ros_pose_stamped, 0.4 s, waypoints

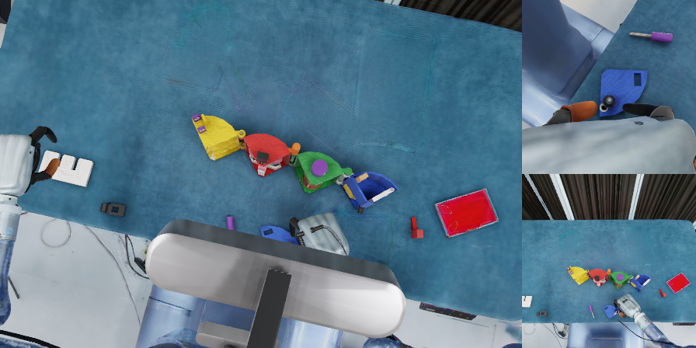R 273 -72 57, -24 44 -87, 85 53 3, 30, tips 3 101 112, -8 127 135, -13 79 74, -29 85 66, -47 88 59. L 331 429 222, 45 -39 -80, 89 21 40, 30, tips -2 101 114, 15 129 135, 23 76 92, 36 81 76, 55 87 71. Camera 216 -5 1103, 18 4 -98, 23 -97 0
right_pose: {position: {x: 0.2731, y: -0.0715, z: 0.0566}, orientation: {x: -0.467, y: -0.846, z: -0.137, w: 0.217}}
right_gripper: {position: 0.0302}
right_thumb: {thumb_x: 0.0026, thumb_y: 0.1006, thumb_z: 0.1117}
right_index: {index_x: -0.0084, index_y: 0.1268, index_z: 0.1349}
right_middle: {middle_x: -0.0129, middle_y: 0.0787, middle_z: 0.0738}
right_ring: {ring_x: -0.0289, ring_y: 0.0846, ring_z: 0.0657}
right_little: {little_x: -0.0466, little_y: 0.0877, little_z: 0.0590}
left_pose: {position: {x: 0.3305, y: 0.4291, z: 0.2217}, orientation: {x: 0.627, y: 0.713, z: 0.004, w: 0.313}}
left_gripper: {position: 0.0298}
left_thumb: {thumb_x: -0.0018, thumb_y: 0.1008, thumb_z: 0.1141}
left_index: {index_x: 0.0145, index_y: 0.1295, index_z: 0.1346}
left_middle: {middle_x: 0.0229, middle_y: 0.0760, middle_z: 0.0916}
left_ring: {ring_x: 0.0364, ring_y: 0.0814, ring_z: 0.0756}
left_little: {little_x: 0.0548, little_y: 0.0872, little_z: 0.0714}

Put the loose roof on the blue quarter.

right_pose: {position: {x: 0.2735, y: -0.0715, z: 0.0566}, orientation: {x: -0.466, y: -0.847, z: -0.138, w: 0.217}}
right_gripper: {position: 0.0375}
right_thumb: {thumb_x: 0.0026, thumb_y: 0.1007, thumb_z: 0.1115}
right_index: {index_x: -0.0084, index_y: 0.1266, index_z: 0.1348}
right_little: {little_x: -0.0466, little_y: 0.0877, little_z: 0.0588}
left_pose: {position: {x: 0.3323, y: 0.4400, z: 0.2258}, orientation: {x: 0.619, y: 0.719, z: 0.008, w: 0.318}}
left_gripper: {position: 0.0365}
left_thumb: {thumb_x: -0.0020, thumb_y: 0.1013, thumb_z: 0.1133}
left_index: {index_x: 0.0145, index_y: 0.1292, index_z: 0.1346}
left_middle: {middle_x: 0.0228, middle_y: 0.0760, middle_z: 0.0915}
